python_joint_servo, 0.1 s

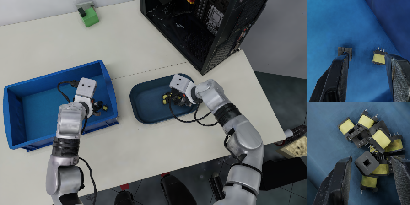R joints -70 -51 62 40 43 34 48, 388 -171 39, 33 42 -85, 77 -64 -1, 34. L joints -74 31 -29 37 -24 70 -28, 429 117 76, 48 -26 -84, -48 -88 0, 33. Camera 118 -9 761, 35 -9 -93, -25 -97 0
right.servo_j([-1.223, -0.887, 1.091, 0.693, 0.753, 0.588, 0.837])
right.gripper.move(0.034)
left.servo_j([-1.291, 0.544, -0.503, 0.643, -0.420, 1.229, -0.482])
left.gripper.move(0.033)

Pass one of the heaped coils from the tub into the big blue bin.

right.servo_j([-1.222, -0.875, 1.101, 0.714, 0.738, 0.569, 0.855])
right.gripper.move(0.035)
